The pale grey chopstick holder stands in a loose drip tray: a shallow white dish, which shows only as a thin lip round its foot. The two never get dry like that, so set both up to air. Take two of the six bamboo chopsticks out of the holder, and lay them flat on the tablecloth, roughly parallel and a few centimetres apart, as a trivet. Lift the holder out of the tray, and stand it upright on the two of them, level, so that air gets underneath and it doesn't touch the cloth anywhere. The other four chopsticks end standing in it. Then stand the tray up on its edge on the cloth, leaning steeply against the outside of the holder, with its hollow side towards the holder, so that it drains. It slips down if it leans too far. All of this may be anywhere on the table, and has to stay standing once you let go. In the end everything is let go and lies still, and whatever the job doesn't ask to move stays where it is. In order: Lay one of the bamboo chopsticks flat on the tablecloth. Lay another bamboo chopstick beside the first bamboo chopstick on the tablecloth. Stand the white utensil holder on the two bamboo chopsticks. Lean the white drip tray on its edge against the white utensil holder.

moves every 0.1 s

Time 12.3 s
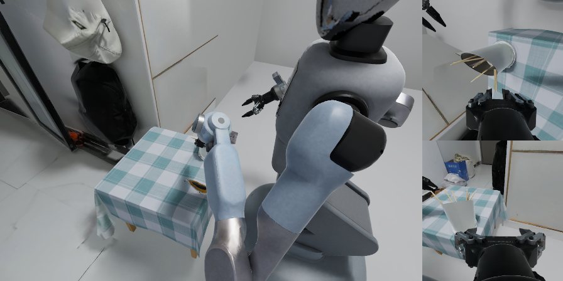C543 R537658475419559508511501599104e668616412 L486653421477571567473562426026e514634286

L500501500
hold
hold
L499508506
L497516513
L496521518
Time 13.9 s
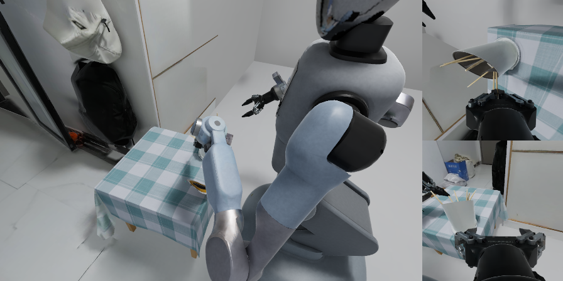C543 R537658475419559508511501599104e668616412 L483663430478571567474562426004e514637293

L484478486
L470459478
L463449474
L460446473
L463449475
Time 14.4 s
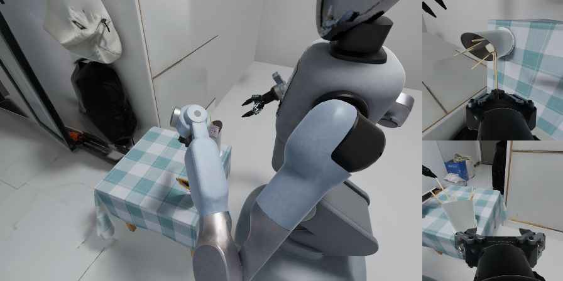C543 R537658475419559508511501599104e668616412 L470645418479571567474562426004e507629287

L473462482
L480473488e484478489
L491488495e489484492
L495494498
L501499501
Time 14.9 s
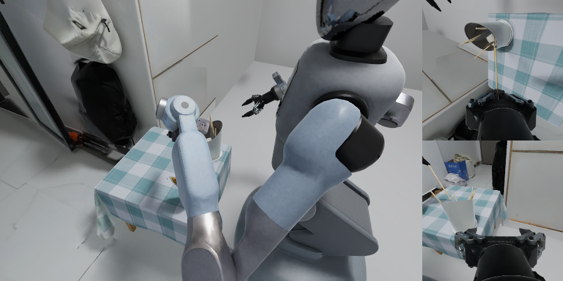C543 R537658475419559508511501599104e668616412 L464636414477571567473562426004e502623283

hold
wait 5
L495511497500495493496
L490523494501490486496
L481543487502483476496
L476556483504478468496
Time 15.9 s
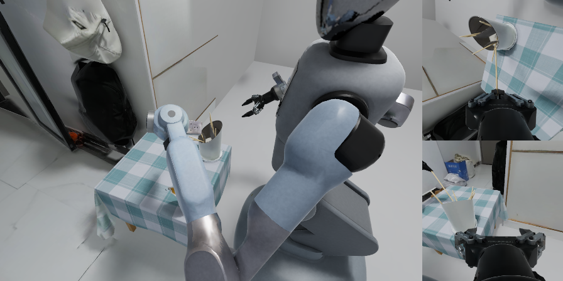C543 R537658475419559508511501599104e668616412 L459646411484573566502567426004e505625284

L471564479503475464496e513511499
L470565479503475464496e510511504
L469564479503475465496
L471565479503475464496
L475556482503478469496
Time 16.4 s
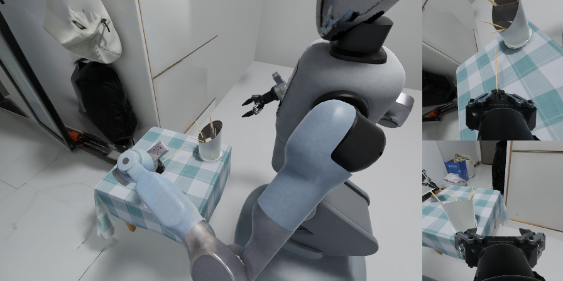C543 R537658475419559508511501599104e668616412 L446676403503573569569549446004e509631287

L480548484502481473496
L488539490501489484496
L492534493500496494496
L496526497e498500503
L499523498e499500502
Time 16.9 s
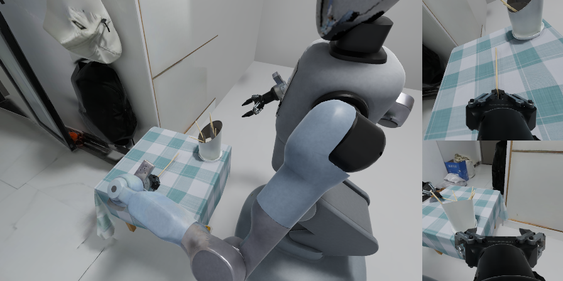C543 R537658475419559508511501599104e668616412 L441693399507570571583535457004e510634292

L500513499499500500518
L501506500500500500518
L501501501500500500516
L501501500500500499505
hold
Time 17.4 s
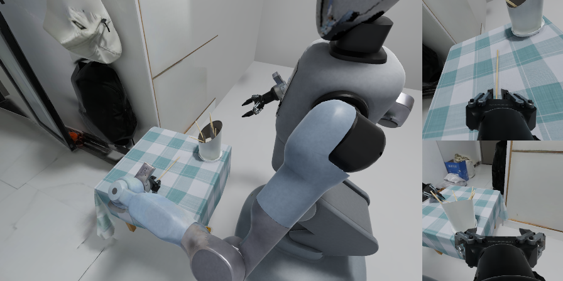C543 R537658475419559508511501599104e668616412 L441695399507571570583534457021e510634292

hold
hold
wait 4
L500488498
L500476496
L504469500500504506500
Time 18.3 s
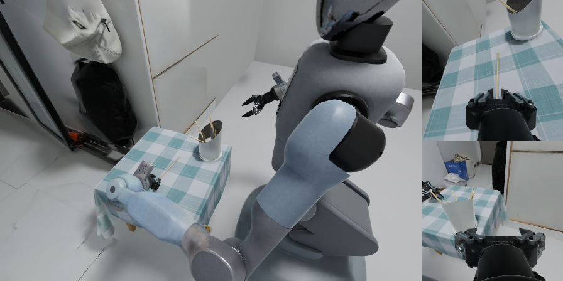C543 R537658475419559508511501599104e668616412 L441690398508571570583535456021e509633291

L511469507499507510500
L529469520498515518500
L542469529497522525500
L551466537498527528500
L552465538498527529500
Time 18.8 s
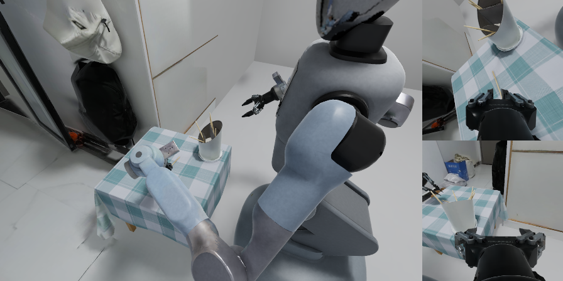C543 R537658475419559508511501599104e668616412 L456675409501576565547557433021e509631287

L552463538497527530500
L553462538498527530500
L548465535498525526500
L543470530498522523500
L529478522499515516505
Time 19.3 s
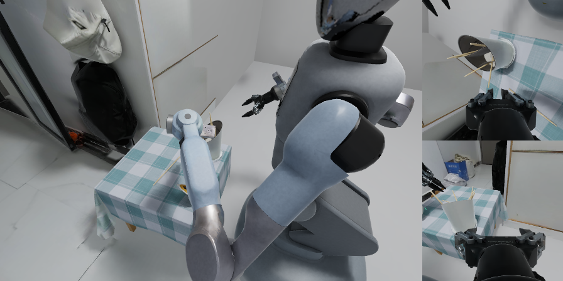C543 R537658475419559508511501599104e668616412 L477659425491577563488562423021e504629292

L522486515500510510505
L510494506500505505500
L506497502500502502500e495495500
Le496496499
hold
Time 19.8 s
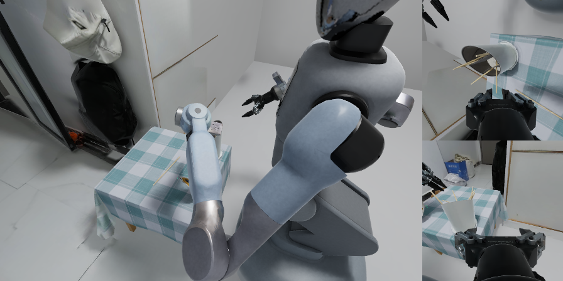C543 R537658475419559508511501599104e668616412 L481656427490576564479561423025e502628293

hold
hold
hold
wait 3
L499508506
L498515512
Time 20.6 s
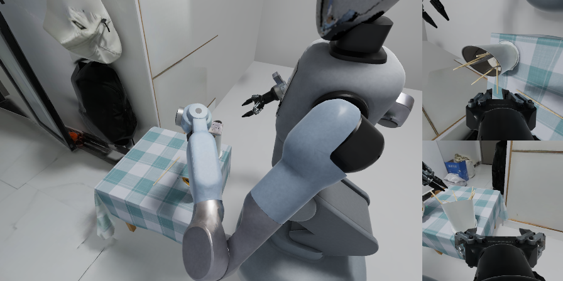C543 R537658475419559508511501599104e668616412 L481658429490576564478561424025e502628294

L498522516
L497523516
L498520513
L499516509
L500509504499500499474
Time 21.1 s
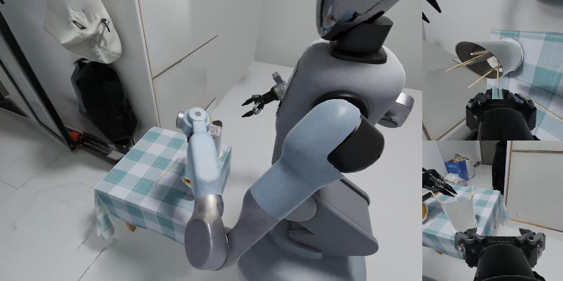C543 R537658475419559508511501599104e668616412 L480666435490576564479561424021e503631299

L500505501499500499474
L499502500500500500483
hold
hold
hold
L493494496
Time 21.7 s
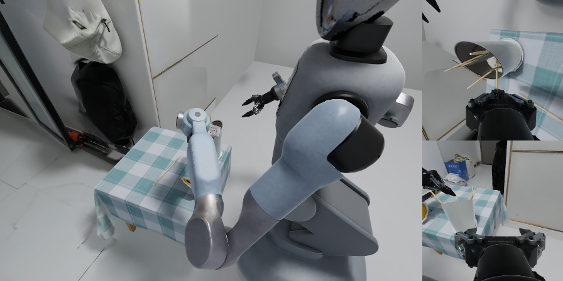C543 R537658475419559508511501599104e668616412 L480666435490576564479561424003e502631299

L486487492
L472473487
L463464483
L456459481
L456459480
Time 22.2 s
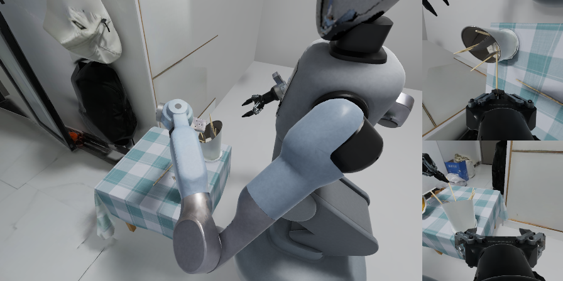C543 R537658475419559508511501599104e668616412 L467652428492577564479561424003e497624296

L461463483
L465467485
L476477489e486477492
L482484492e488478491
L491493496
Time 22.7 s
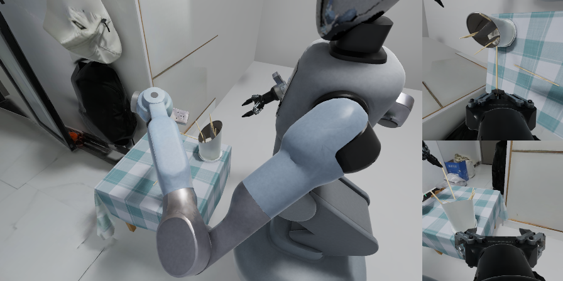C543 R537658475419559508511501599104e668616412 L455641422490576564479561424003e491614292

L496497500
hold
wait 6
L495510496500496494497
L489520493500491489497
L477538486501482480497
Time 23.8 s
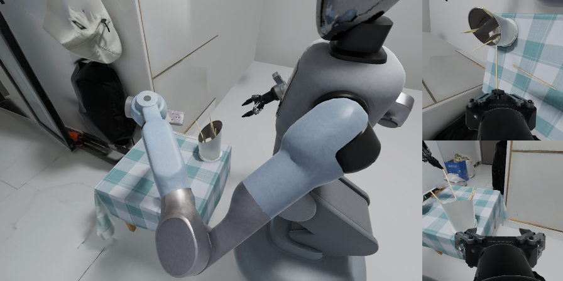C543 R537658475419559508511501599104e668616412 L451645421493577564493563423003e491615293

L471549483502477473497
L466558479501474470497
L465558479501473470497
L466558479501473470497
L465558478501473470497
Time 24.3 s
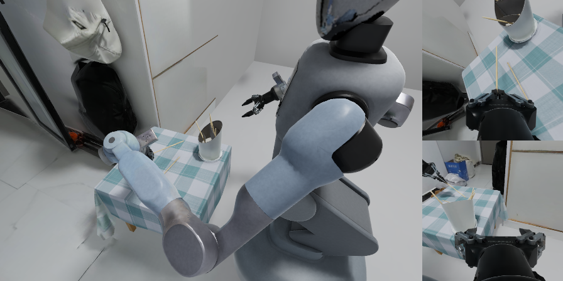C543 R537658475419559508511501599104e668616412 L435671413505575566557553436003e495622296

L471551481501477473497
L477545483500480476497
L485538489500488486497
L490533493500495495497
L495525496
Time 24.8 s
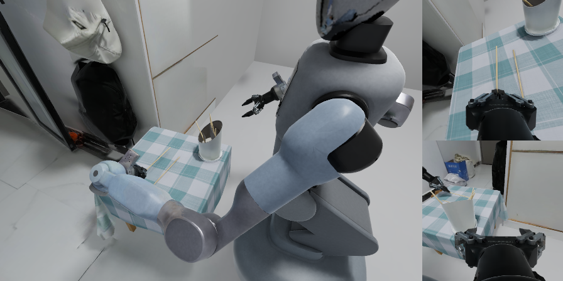C543 R537658475419559508511501599104e668616412 L427690407509572569581535453003e495625304

L499522497
L501513498499500500519
L502507499499500500519
L501502499500500500516
L501501499500500500505
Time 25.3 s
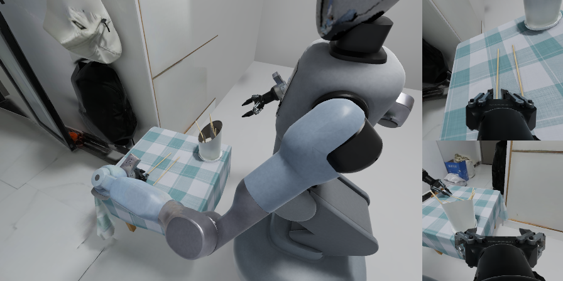C543 R537658475419559508511501599104e668616412 L427695407509573568581535453021e495626305

hold
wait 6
L500488498
L499476496
L503472499501504503500
L507475502501508507500
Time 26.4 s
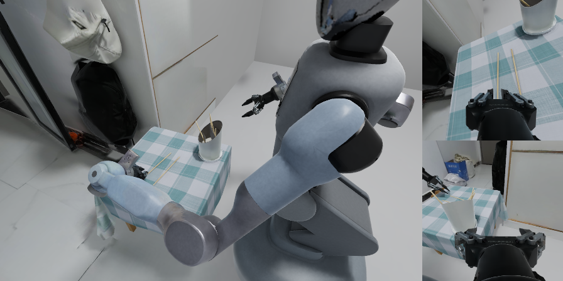C543 R537658475419559508511501599104e668616412 L427687406509573568579537450021e495625301

L521479510501520516500
L532483515501530525500
L541484520501535528500
L543484520501536529500
L543483521501537530500
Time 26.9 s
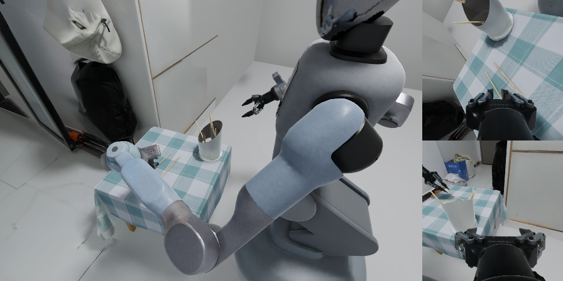C543 R537658475419559508511501599104e668616412 L443679413510577563519561423021e495621296

L544483521501537529500
L544482521502537529500
L543481521502537529500e469447482
L543483517500537530500
L543484515499537531500
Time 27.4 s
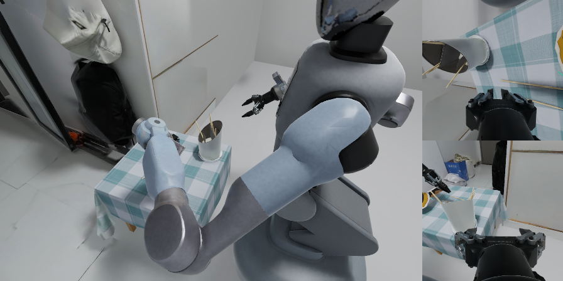C543 R537658475419559508511501599104e668616412 L464670423507580560439551439021e486605291

L545484517500538530500e475451506
L544483517500537529500e478457512
L538485515500533526496
L536486515501530523500
L525491510500521517500
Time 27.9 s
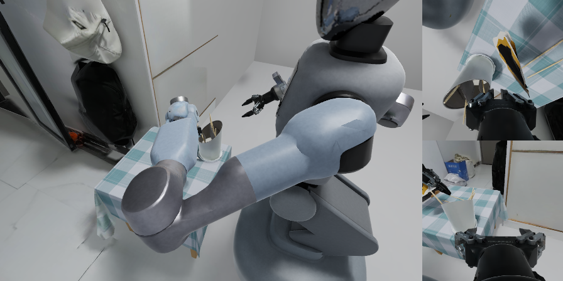C543 R537658475419559508511501599104e668616412 L482664430503582558401512488018e477589296

L518494506500513511500e490471512
L509497502500506505500e493477507
L502499499499503502500
hold
hold
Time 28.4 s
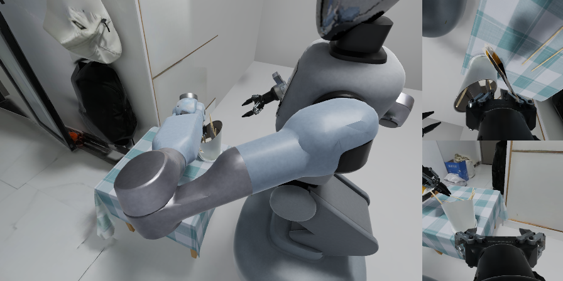C543 R537658475419559508511501599104e668616412 L486662431502582558400505497018e475583299

L498501500
hold
hold
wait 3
L500512506500499500500
L500523513500498500500
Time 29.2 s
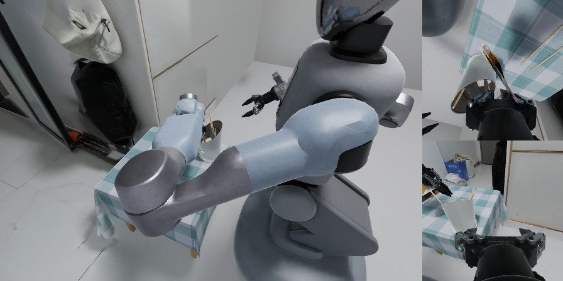C543 R537658475419559508511501599104e668616412 L485665433501582558400504496018e475583301

L502530516
L501529516500498499500e494497525
L500524514e493489524
L497520510
L497511505500499501482
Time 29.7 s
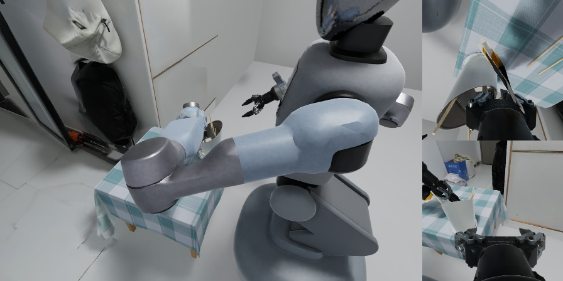C543 R537658475419559508511501599104e668616412 L486676440501582558400505494015e473584311

L499504502500499500482e499497504
L500501499500500500489e499496502
L499501499499500500495
L499501499500500500495
L499501499500500500495
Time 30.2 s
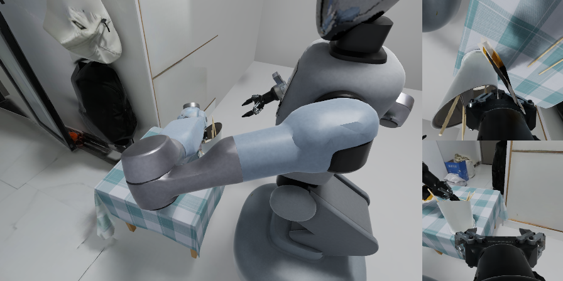C543 R537658475419559508511501599104e668616412 L486676440501582558400505494005e472583312

L499493499
L500484499
L500479501e496477502
L501477506e496473505
L501486504
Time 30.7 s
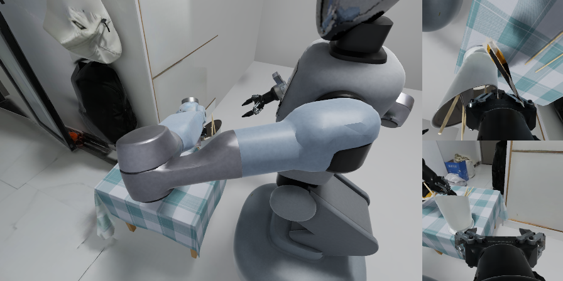C543 R537658475419559508511501599104e668616412 L485671439500582557400505493005e472577312

L502494503
L503497503
L503496503
L503496504
L503496504
L502496503
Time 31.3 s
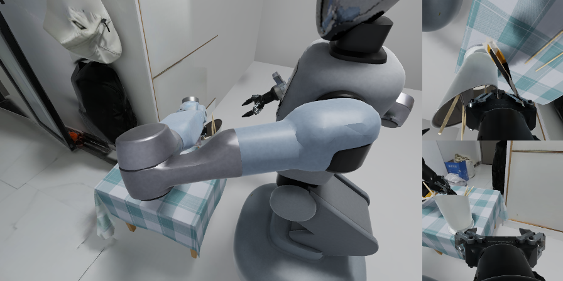C543 R537658475419559508511501599104e668616412 L485671440500582557400505494005e471576312

L501497502
L500498501
hold
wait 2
L486499497500498500495
L473500493499496501495
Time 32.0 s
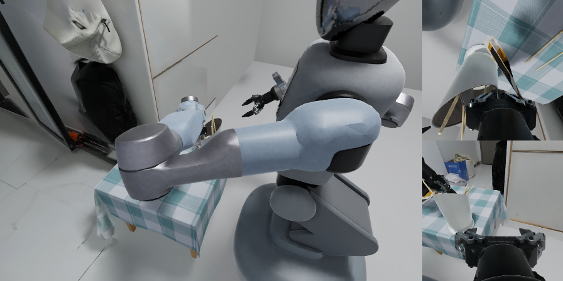C543 R537658475419559508511501599104e668616412 L483670439500582558400506493005e471575311

L454500488499493502495
L447501485498492501495e500482494
L442502483498491501495e500481496
L440501484498492502495
L442502483498491501495
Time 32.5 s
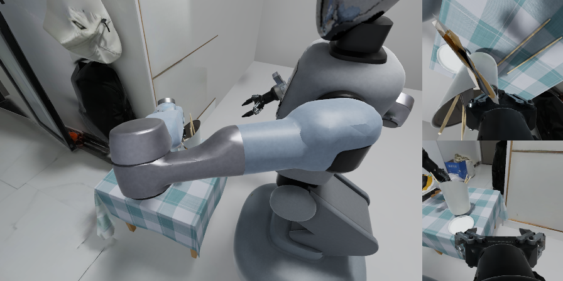C543 R537658475419559508511501599104e668616412 L459670433492583556402504480005e472569309

L441502482498491501495
L445502483498492501495
L446503483498492502495e499490504
L461508487499494501495e499491507
L474512491499496501495
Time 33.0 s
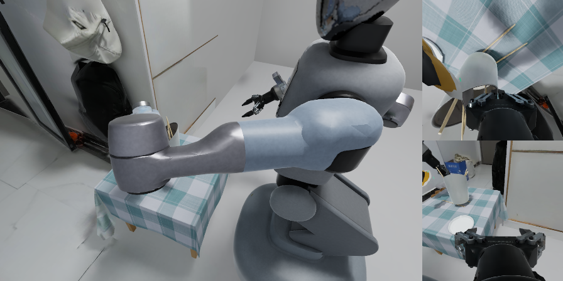C543 R537658475419559508511501599104e668616412 L436671427485583553405502469005e471567309

L489517494
L496519497
L500514498499500500514
L500507498499500500513
L498503498499500500511
